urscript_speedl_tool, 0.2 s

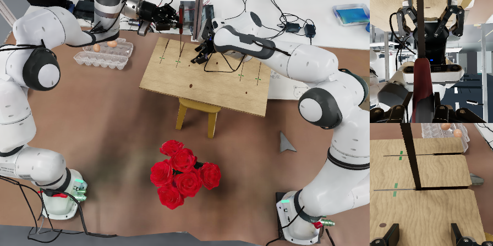R 64 939 823, -61 77 17, 27 0 96, 71. L -6 750 831, 95 16 -25, 26 -2 97, 30. Camera 1196, 2 90 44, 100 -2 0

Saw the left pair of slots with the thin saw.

speedl(in_tool([0.000, 0.000, 0.000, 0.00, 0.00, 0.00]), a=5) # right
rq_move(52) # right
speedl(in_tool([0.105, 0.051, 0.014, 0.01, -0.02, -0.17]), a=5) # left
rq_move(255) # left
